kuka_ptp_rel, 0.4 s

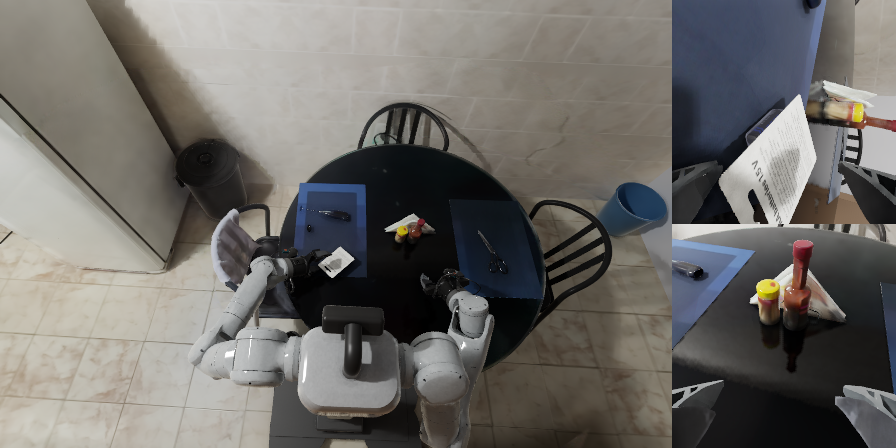R joints -119 -78 123 -133 -2 49 48, 356 -304 156, 77 21 -61, 27 -96 1, 79. L joints 84 -49 -64 -89 -118 41 10, 432 89 51, 42 -79 -44, 21 -39 90, 79. Camera -143 28 1320, 51 2 -86, 5 -100 1

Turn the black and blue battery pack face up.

L: PTP_REL {A1 -0.20, A2 0.15, A3 0.27, A4 0.10, A5 -0.17, A6 -0.07, A7 -0.18}
L: GRIP(74.7)
